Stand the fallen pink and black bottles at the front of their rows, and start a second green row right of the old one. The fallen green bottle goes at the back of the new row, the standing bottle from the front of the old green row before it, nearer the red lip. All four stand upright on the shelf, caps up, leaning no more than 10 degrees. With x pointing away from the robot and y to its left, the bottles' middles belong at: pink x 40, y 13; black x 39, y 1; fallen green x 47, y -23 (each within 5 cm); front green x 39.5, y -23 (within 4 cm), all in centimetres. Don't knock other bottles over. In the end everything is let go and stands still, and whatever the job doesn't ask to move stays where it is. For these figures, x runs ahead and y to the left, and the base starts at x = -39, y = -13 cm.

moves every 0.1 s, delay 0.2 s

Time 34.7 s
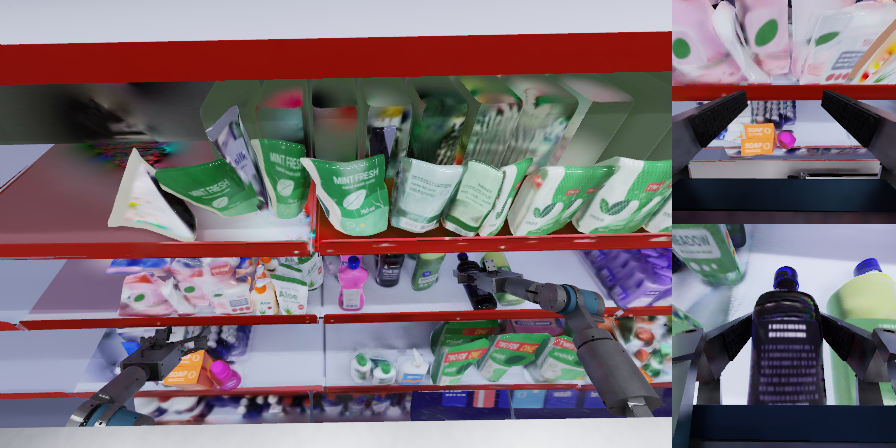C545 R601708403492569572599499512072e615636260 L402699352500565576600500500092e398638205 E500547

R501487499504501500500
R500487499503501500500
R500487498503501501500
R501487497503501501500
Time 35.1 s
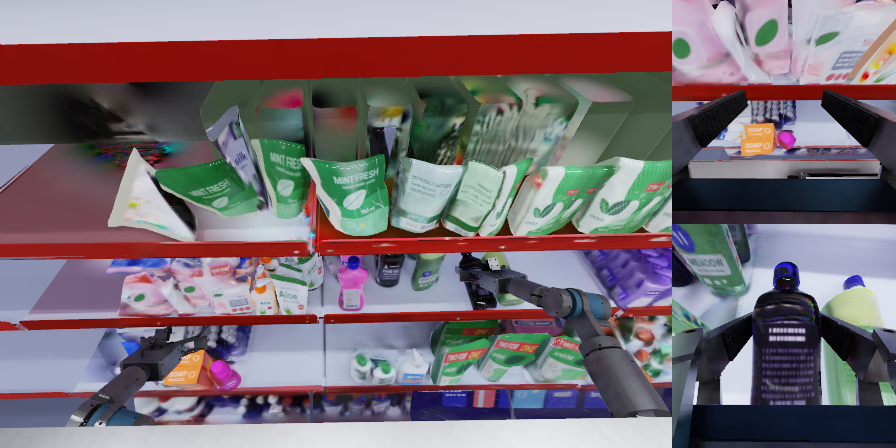C545 R601703402493566575599498511072e616637256 L402699352500565576600500500092e398638205 E500547

R502487496503501500500
R501486496504501500500
R501486496504501500500
R501487496503501500500
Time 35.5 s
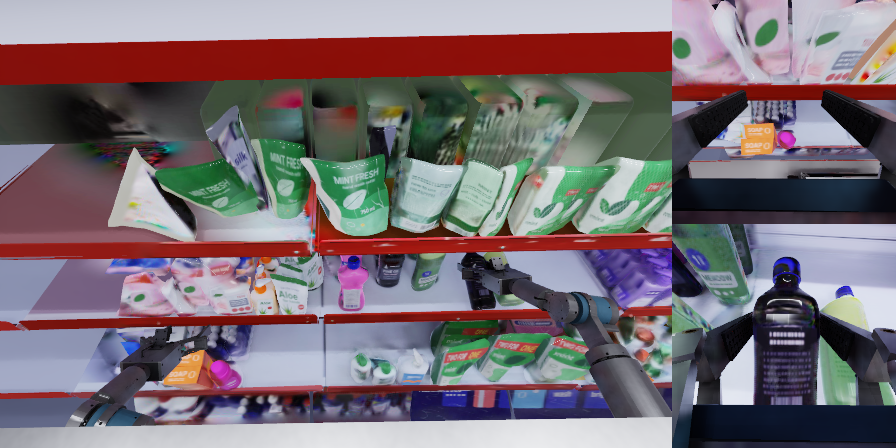C545 R601697400493562579600499510072e616638252 L402699352500565576600500500092e398638205 E500547

R501487496503501500500
R502487495503501500500
R502488494503501500500
R502488494504501500500
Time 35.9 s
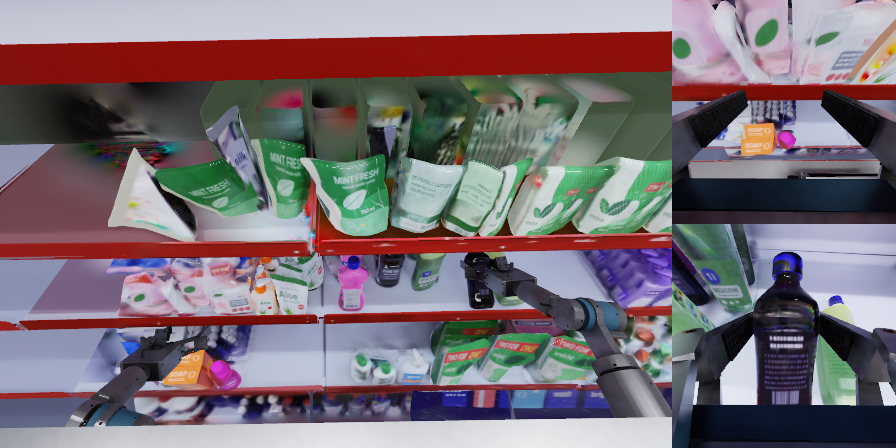C545 R601692398494558581600498508072e617639247 L402699352500565576600500500092e398638205 E500547

R502487494504501500500
R502488493503501501500
R502488493503500501500
R502488494504501500500
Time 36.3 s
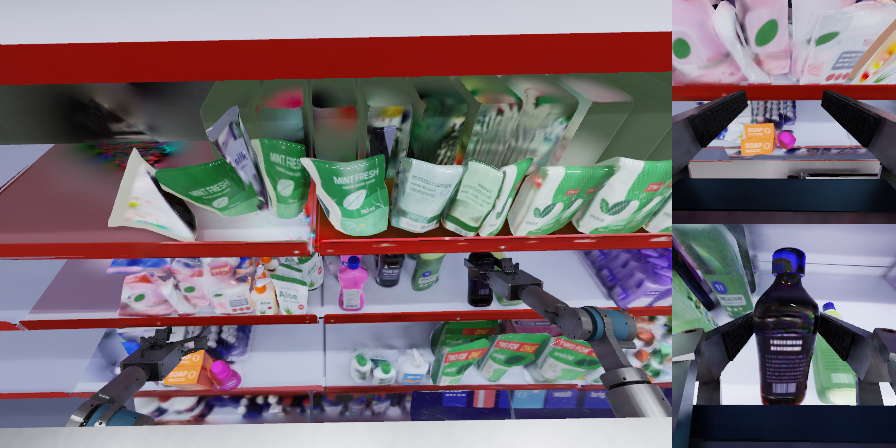C545 R602687396495554584600498507072e617639242 L402699352500565576600500500092e398638205 E500547

R502488493504501500500
R501489492503501500500
R502489492503501500500
R503489491504501500500
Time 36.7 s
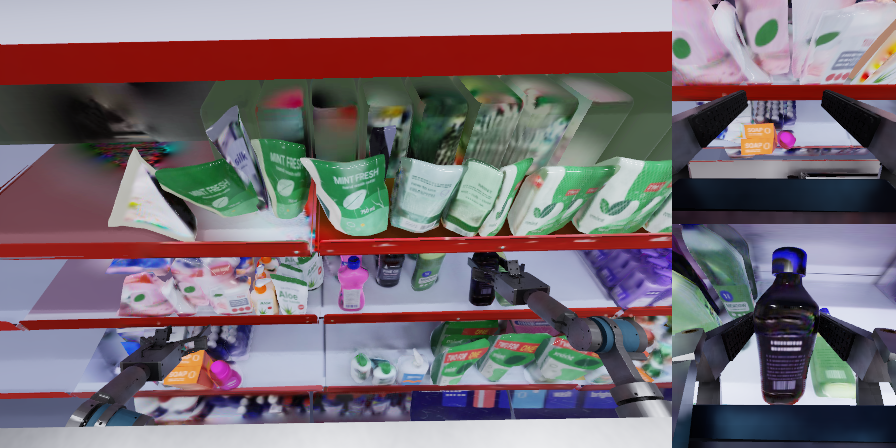C545 R603682393496549587600499506072e618639236 L402699352500565576600500500092e398638205 E500547

R502489491504501500500
R502489492503501500500
R502489492503501501500
R502489491504501501500
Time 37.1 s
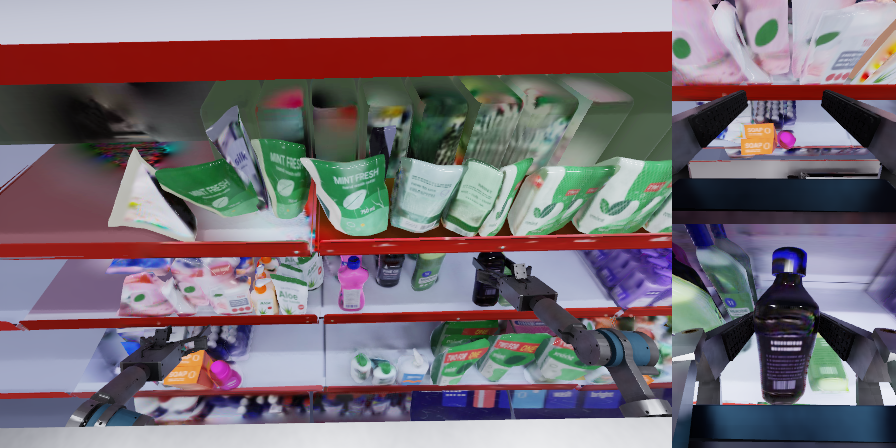C545 R604678389497545589600498504072e618639230 L402699352500565576600500500092e398638205 E500547

R502490490503501500500
R502491490503501500500
R502491490504501500500
R502490490504501500500
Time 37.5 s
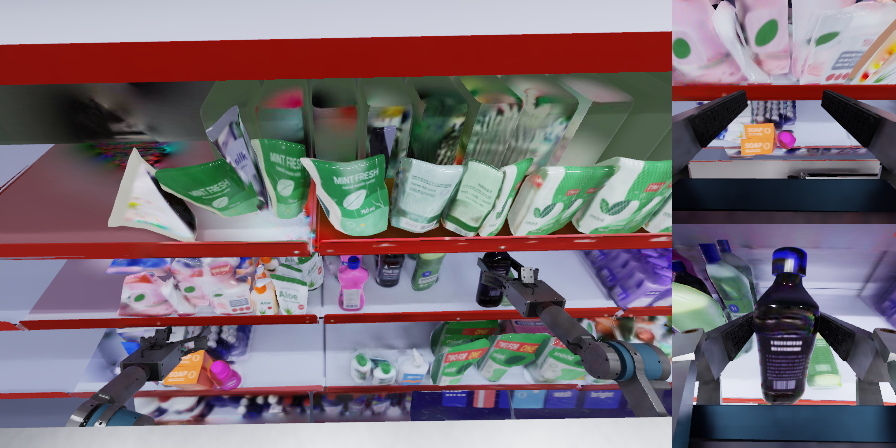C545 R605673384498540592600499503072e617639224 L402699352500565576600500500092e398638205 E500547

R502490490503501500500
R502491491503501501500
R501495495
R501498499
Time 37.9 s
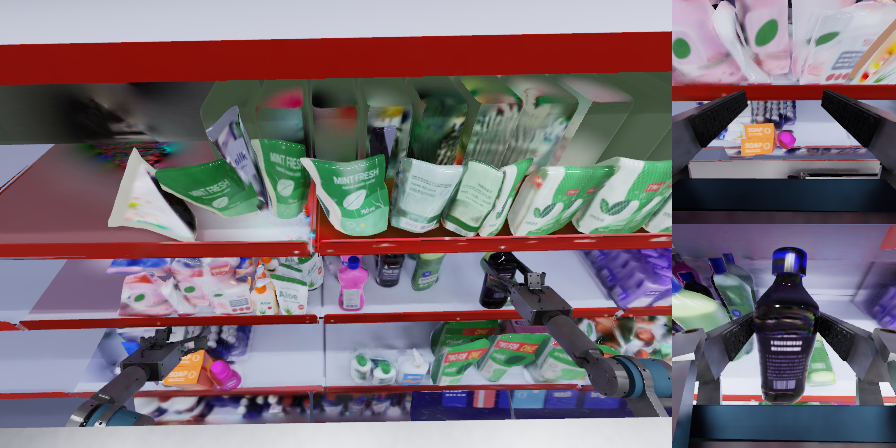C545 R605669380499535594600499501072e617638218 L402699352500565576600500500092e398638205 E500547

hold
hold
R496501501e497501500
R484507503502499500500e486504500
R468513505505499500500e471507501
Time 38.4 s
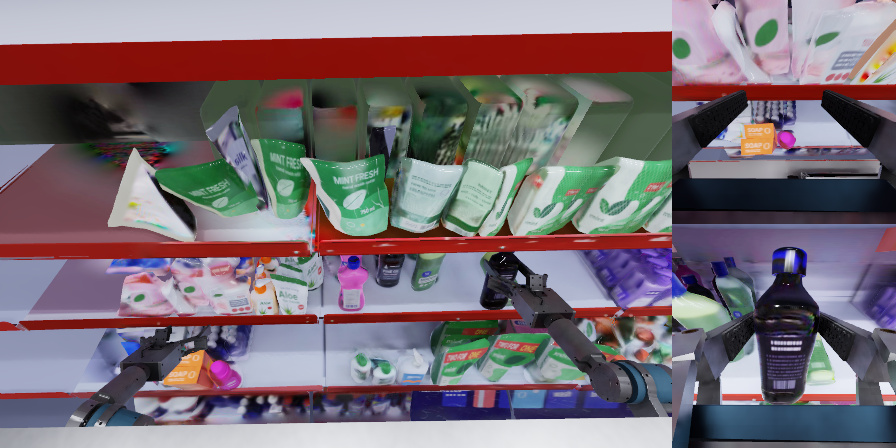C545 R605669380499535594600500501072e615638217 L402699352500565576600500500092e398638205 E500547

R453517505506500502500e458509501
R438517504506499501500e448508502
R427514502507499501500e442505502
R420509498507500501500e439500502
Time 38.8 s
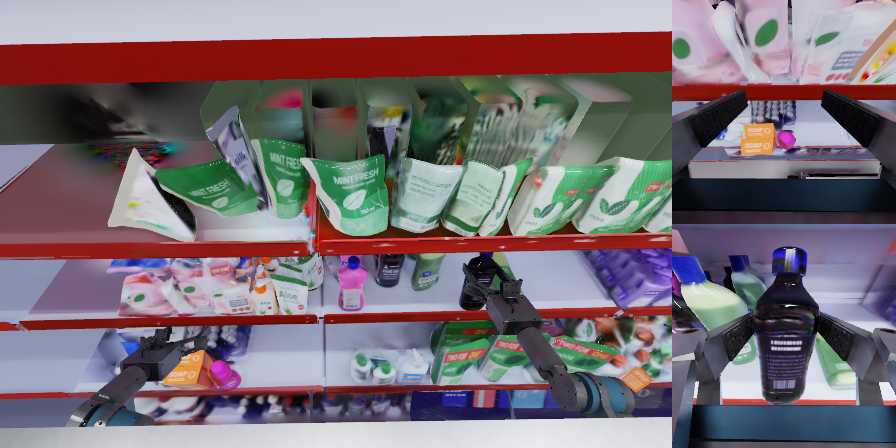C545 R586676382498527596600499502072e599640218 L402699352500565576600500500092e398638205 E500547

R418500496507501501500e439496502
R421493494507501500500e445492503
R430488492506501501500e454490502
R446487492504501500500e466491501
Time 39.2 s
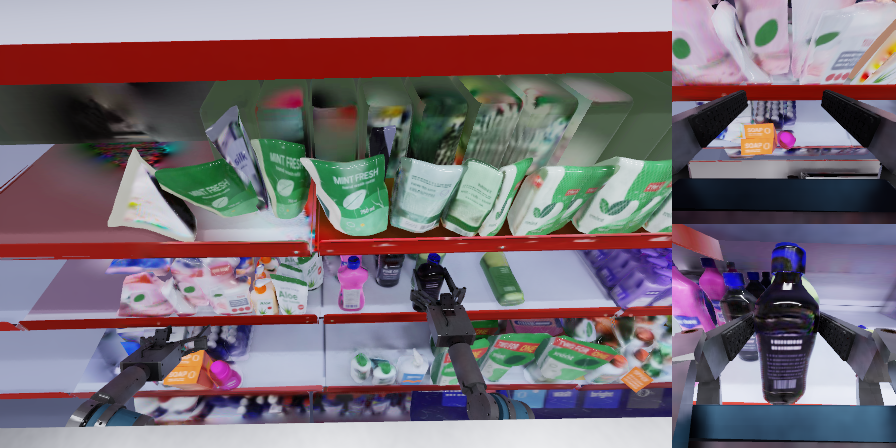C545 R552678380499516599600498502073e576640218 L402699352500565576600500500092e398638205 E500547

R468491495e480494501
R488496499e493498501
R498499500
hold
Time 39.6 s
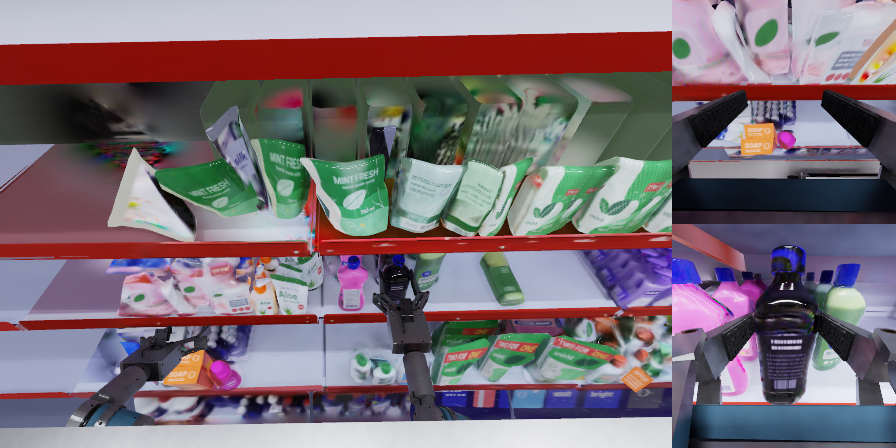C545 R537674378500513599600498501072e565637219 L402699352500565576600500500092e398638205 E500547

hold
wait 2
R500502502503500500500
R500506504504500499500
R501506505504500499500
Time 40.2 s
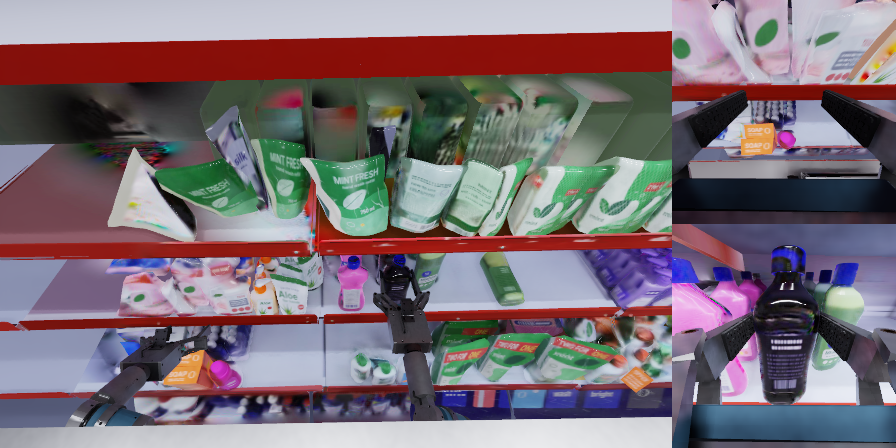C545 R537675378500511599600499500072e566638220 L402699352500565576600500500092e398638205 E500547

R501505504504500500500
R500504503503499499500
R500504503503500499500
R500504503
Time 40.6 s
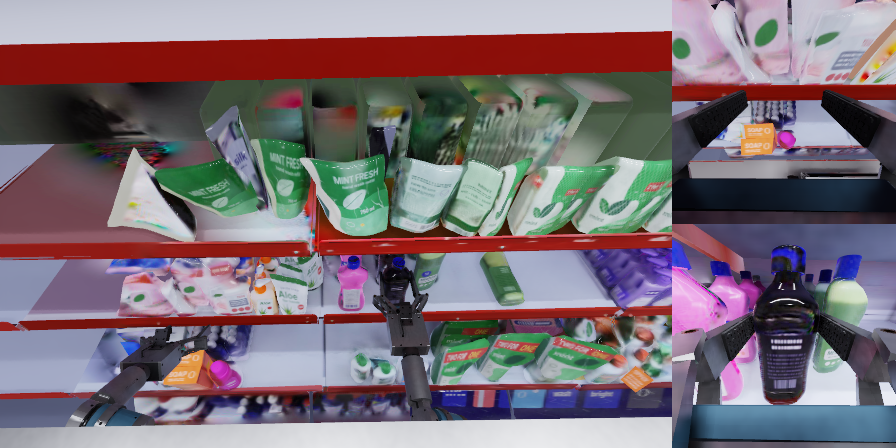C545 R537678379499506600600497501072e569640225 L402699352500565576600500500092e398638205 E500547

R500503503502500500500
R500503502e509503510
R500503502502500500500e508503510
R501503503503500500500
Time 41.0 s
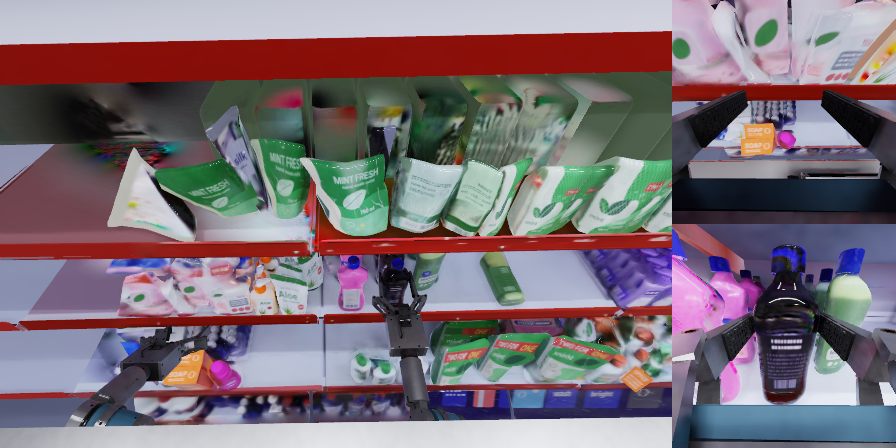C545 R537679380500504600600497500072e570640228 L402699352500565576600500500092e398638205 E500547

R501503503
R500502502
R500502500
R500503500
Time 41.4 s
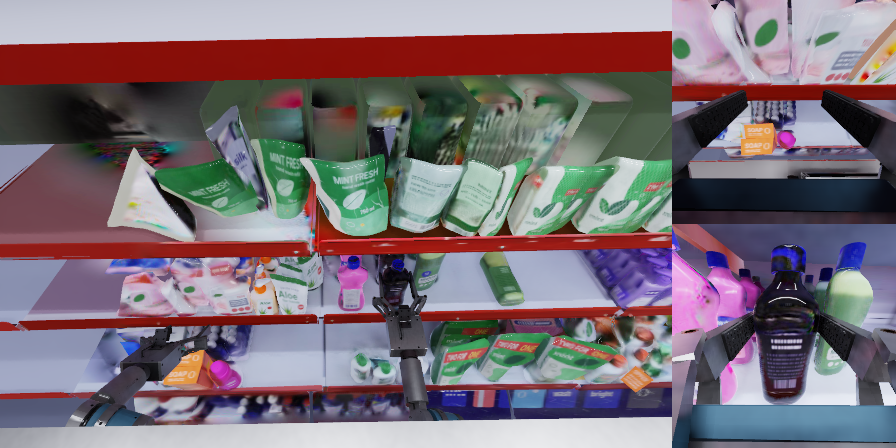C545 R538681381500501600600496500072e572641232 L402699352500565576600500500092e398638205 E500547

R500503500
R500503501
R500503501
R500504500
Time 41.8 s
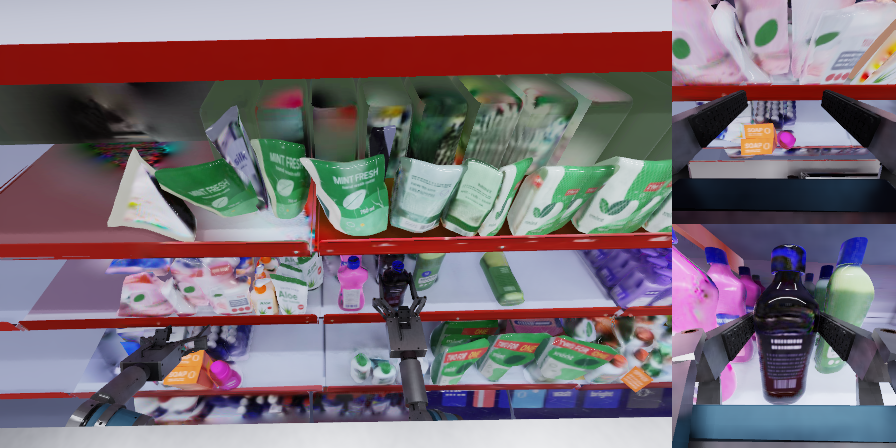C545 R538682381500501600600497500072e572641233 L402699352500565576600500500092e398638205 E500547

R499503500
R500501500500500500521
R500501500500500500521
R500502500500499500514
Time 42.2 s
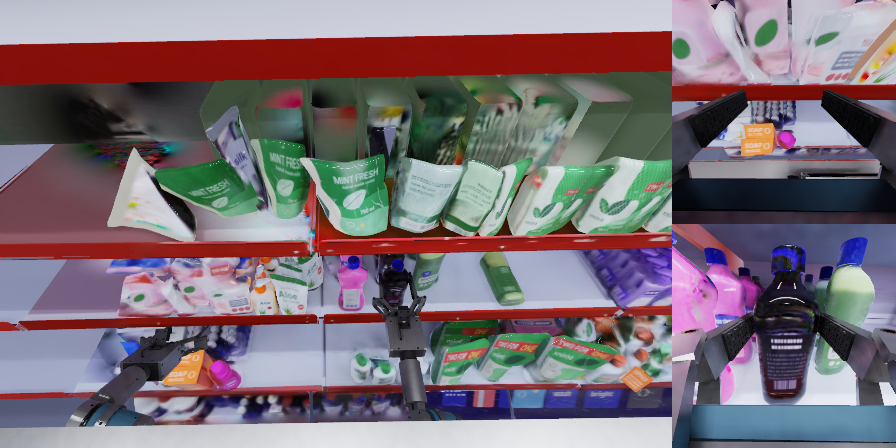C545 R538682382500500600600497500079e572641234 L402699352500565576600500500092e398638205 E500547

hold
hold
hold
hold
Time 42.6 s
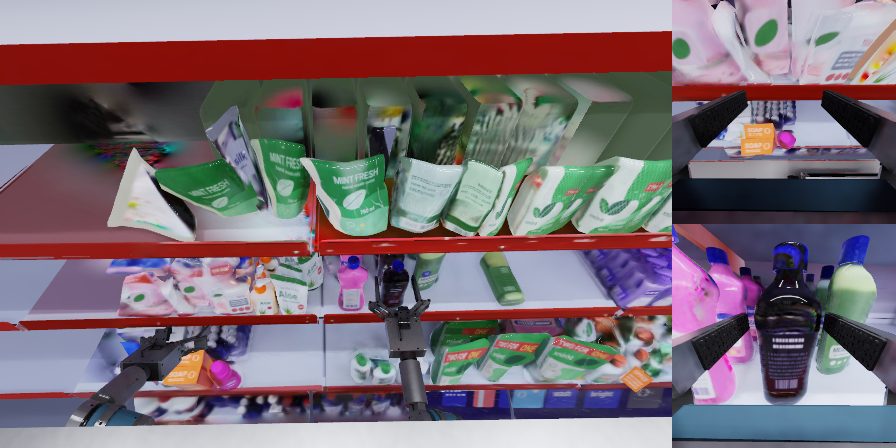C545 R538682381499500600600497501092e572641233 L402699352500565576600500500092e398638205 E500547

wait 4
R499500497499501500500e498499496
R498500490497502500500e495498485
R497500481493502501500e493496471
R496498474490501502500e491493459
R498495469490501503500e489489453
R500490467490501502500e489486453
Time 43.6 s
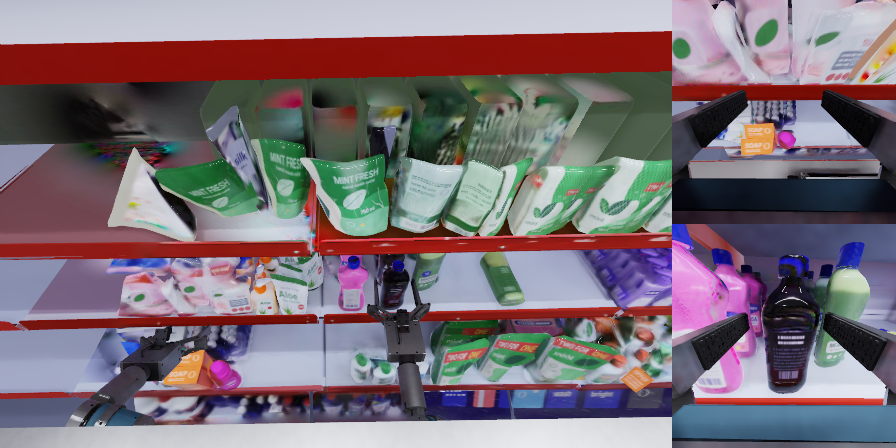C545 R536681375501509600600497499092e570639223 L402699352500565576600500500092e398638205 E500547

R501485468491499502500e490483454
R502482472493499503500e490482460
R504483478495499501500e492485470
R503489487497499501500e496490482
